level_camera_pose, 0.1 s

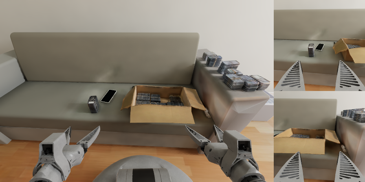R 290 450 297, 1 38 92, 100 -2 0, 119. L -240 441 287, -3 38 93, 100 0 3, 119. Base. Camera 629, 0 61 79, 100 1 0
R573613324501538592600498500119 L440610322497538593600500503119 B500500500

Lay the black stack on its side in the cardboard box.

R573612324501538592600498500119 B508494502
